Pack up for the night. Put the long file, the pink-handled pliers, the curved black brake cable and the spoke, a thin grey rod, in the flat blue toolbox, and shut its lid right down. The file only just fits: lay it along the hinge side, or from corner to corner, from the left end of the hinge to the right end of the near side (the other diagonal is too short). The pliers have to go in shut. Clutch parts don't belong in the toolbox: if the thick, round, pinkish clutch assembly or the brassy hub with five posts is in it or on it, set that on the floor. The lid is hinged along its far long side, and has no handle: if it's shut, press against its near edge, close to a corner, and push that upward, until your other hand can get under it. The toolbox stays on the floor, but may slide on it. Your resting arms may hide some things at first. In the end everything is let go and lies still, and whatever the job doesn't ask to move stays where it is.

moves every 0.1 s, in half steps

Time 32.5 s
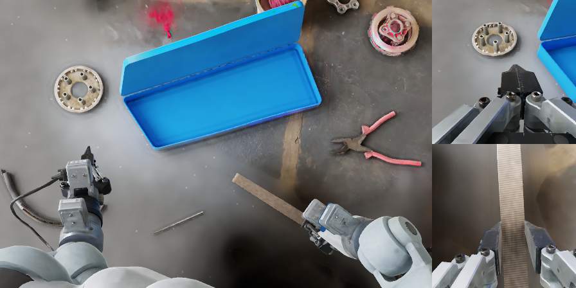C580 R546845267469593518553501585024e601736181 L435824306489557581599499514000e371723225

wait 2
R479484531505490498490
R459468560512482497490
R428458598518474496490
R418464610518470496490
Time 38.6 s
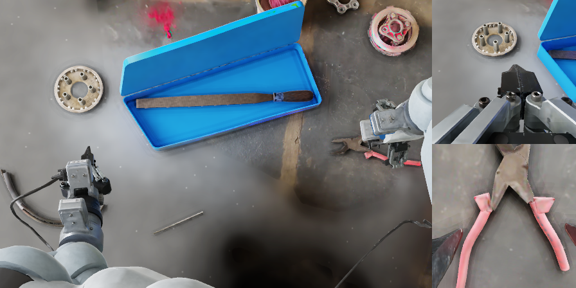C580 R587857313488599496482501598101e589730242 L435824306489557581599499514000e371723225

R499510498
R501508497
R502508499
R500508500
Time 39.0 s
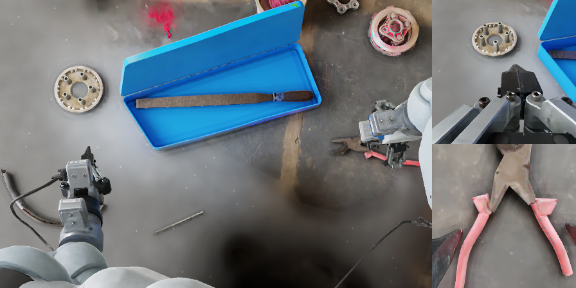C580 R587858313488599496482501598101e587730242 L435824306489557581599499514000e371723225

R501508497
R501508497
R500500500
R500500500
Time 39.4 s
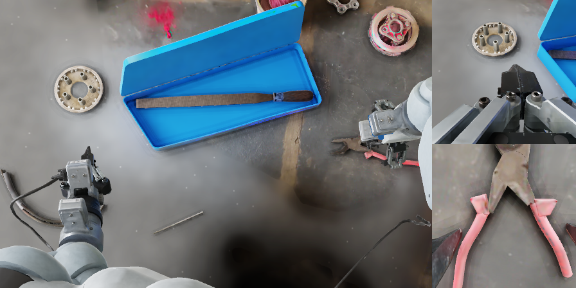C580 R587859314488599497482501598102e586730243 L435824306489557581599499514000e371723225

hold
hold
R502490499500500500483
R502482499500500500483
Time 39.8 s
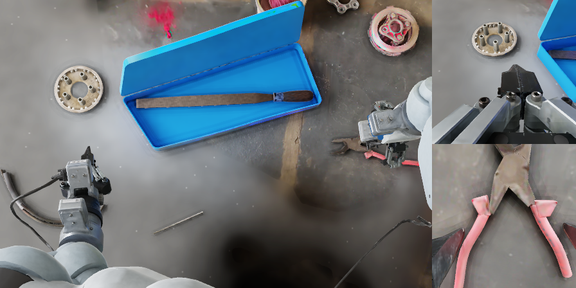C580 R587858313488599496481502598093e587730242 L435824306489557581599499514000e371723225

R503482501500500500470
R499486503501500502479
R500490504501500502460
R503494501500502500465
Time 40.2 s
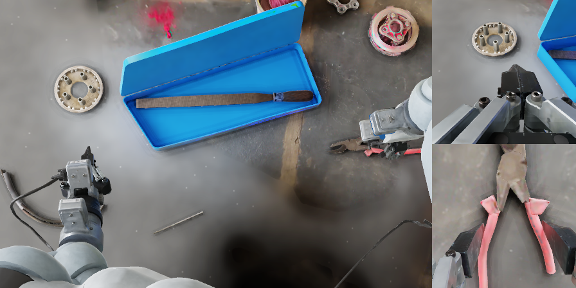C580 R587856313488599496481502598057e589729241 L435824306489557581599499514000e371723225

R503496503502502499476
R501498502502502499486
R501486502500500500486
R501474502500500500486
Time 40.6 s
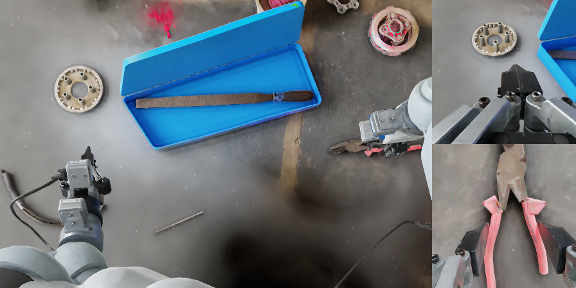C580 R587855313488599496481502598052e591729240 L435824306489557581599499514000e371723225

R502444505
R500422509
R495444513
R491476513
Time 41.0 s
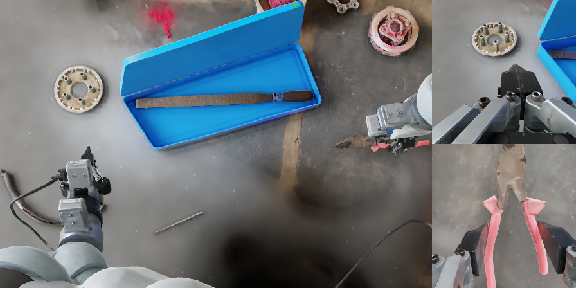C580 R587845313488599496481501598052e597725237 L435824306489557581599499514000e371723224

R495496502
hold
hold
R474478516505500502490 L518506485495490494520
R448458530511500504490 L535512471490478487520
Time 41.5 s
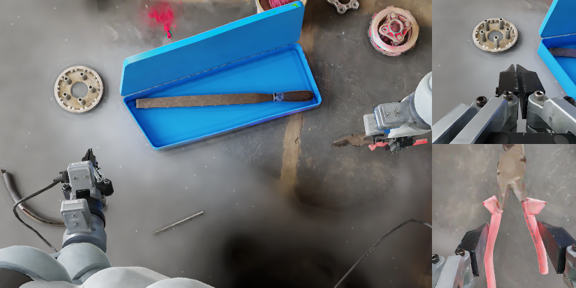C580 R584843315488599498482500598052e598725236 L437825304486560579598497519009e373725222

R410448554519498507490 L550514464485462476517
R390448567521498508490 L552514464481452467505
R378464570523496507490 L553510467482448464500
R372482571523496507490 L550508471482448464500e568548443
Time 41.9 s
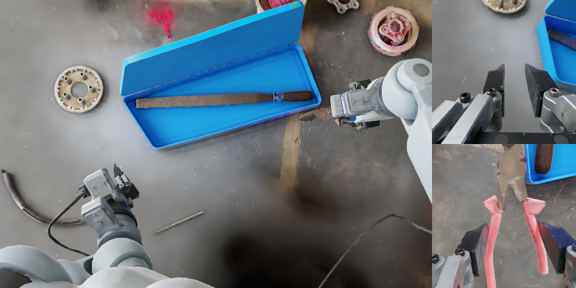C580 R564835328484598513481484597052e596726237 L447828296477574563583482552020e385736213

R370492567521496508490 L551512468482448464500e574542436
R376494569521498508490 L546512466480448465500
R378494570521498508490 L545514464480448465500
R380496570521498508490 L546508470482450464500e573522447
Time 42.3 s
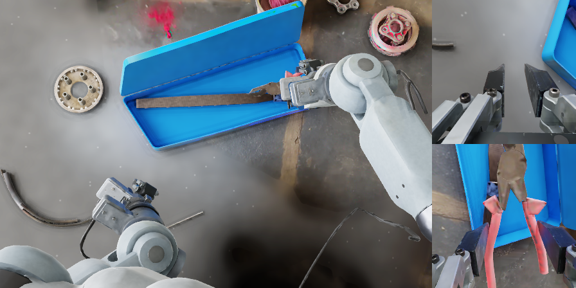C580 R538834342478594527481469593052e586731243 L457832288479588541552474582020e399743202

R397514560516500506490 L547512468481450463500e572516446
R413530550510500502490 L543514465481448463500
R455548527 L541520468482450464500
R486554508 L539524469482450464500
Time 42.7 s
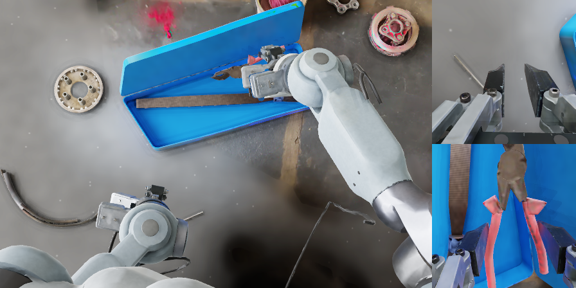C580 R523839350476591533481462591052e573735249 L467835281494597523512478597020e412745193

R512560497 L533534470480450465500
R508556499 L530542469480450465500
R500540500 L523548472480450465500e530498480
R502530499 L518552472478450466500e522498486
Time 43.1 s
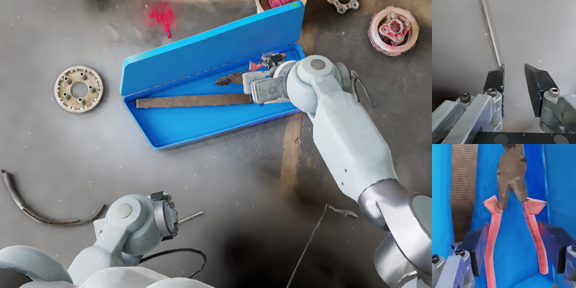C580 R524849350476591533481463591052e567736250 L476843275516598510472495596020e422745187

R503514501500500500514 L506554480486466478500
R498506501500500500509 L511554480490478487500
R496500502502500499506 L506536484493490494500e496502506
L498514495e488502508
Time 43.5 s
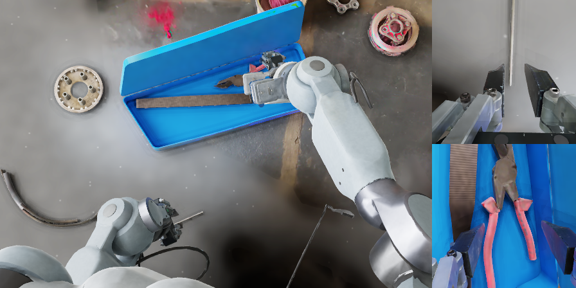C580 R524850350476591533482462591060e567736250 L477851272524597506459504591020e424745186

R503472492
R511446486
R522412495 Le464500516
R526388504 Le457500522
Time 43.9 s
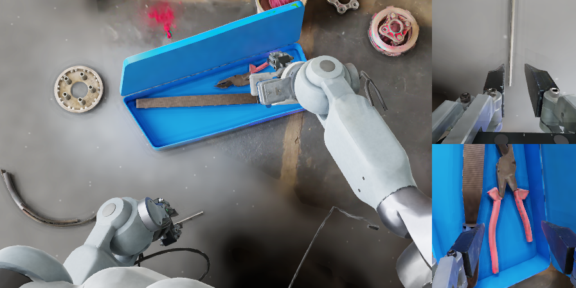C580 R529839347477592532482464591060e577734246 L477851272524597506459504591020e421745187

R567408507
R599438506 L504500498
R623466499e566464477
R625472500 Le466500517
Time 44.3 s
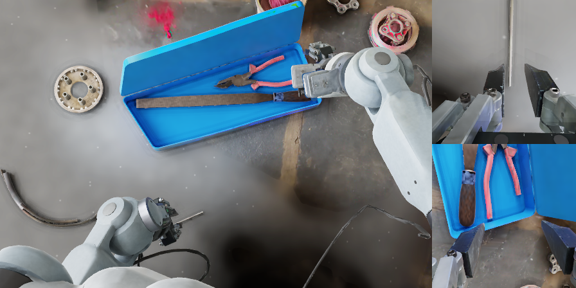C580 R548828348476591533481462591060e591728241 L477851272524597506459504591020e419745188

R625478500 Le463500521
R629482499
R606482501
R580486501
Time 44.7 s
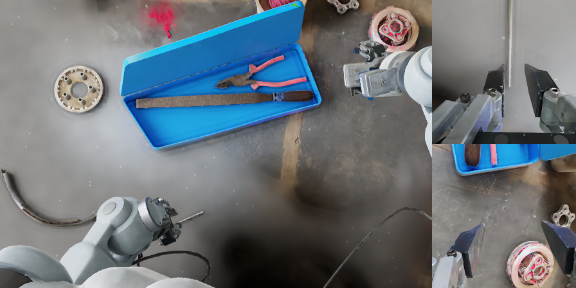C580 R571824347477591533481462591060e599723238 L477851272524597506459504591020e416745190

R536492501
R514496502
hold
hold
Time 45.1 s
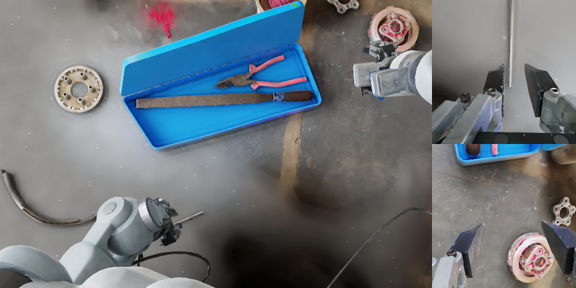C580 R574824347477591533481462591060e600722237 L477851272524597506459504591020e415745191

hold
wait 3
L499506498
L498512496
L498514496
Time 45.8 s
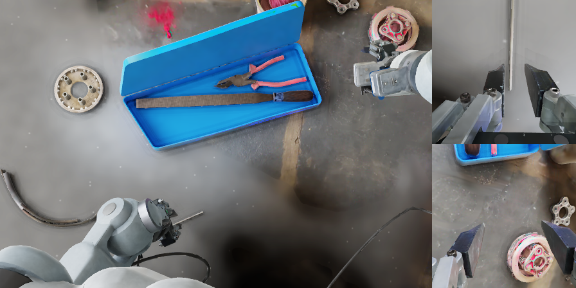C580 R574824347477591533481462591060e600722237 L477853271524597506459504591020e415745191

L498514496
L498514496500498500500
L497516497e488500508
L499512498e483500512
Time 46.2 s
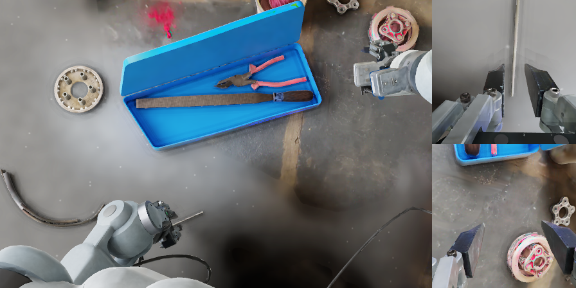C580 R574824347477591533481462591060e600722237 L476855271524597507458504591020e415745191

L497510499
L502508499
L500508500
L500506500
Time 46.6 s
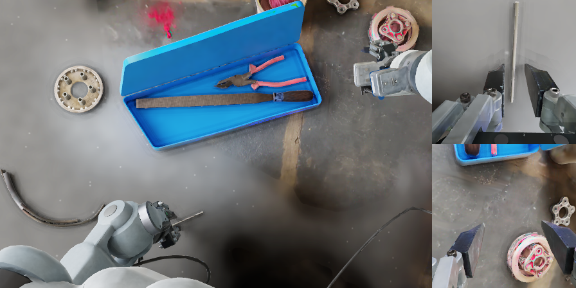C580 R574824347477591533481462591060e600722237 L476857271523597506459504591020e414746193

L500506500e489500509
L502508499e487500510
L499510498
L500500500
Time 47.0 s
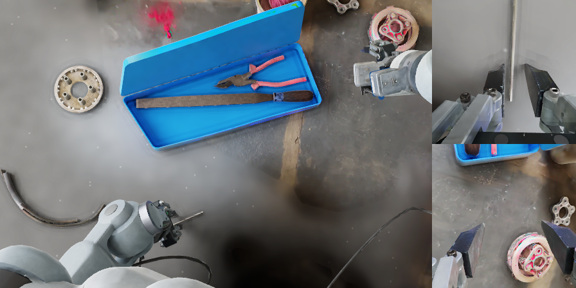C580 R574824347477591533481462591060e600722237 L477857271524597507458504591020e413746194

L500500500
hold
hold
L499502498502500499490
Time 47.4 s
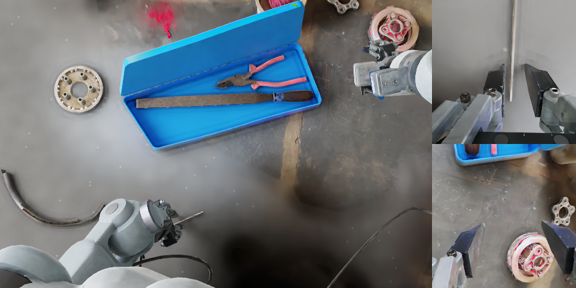C580 R574824347477591533481462591060e600722237 L477857272524597507459504591019e413746194

L499504498502500499490
L498504496500500500483
L497504499500500500488
hold
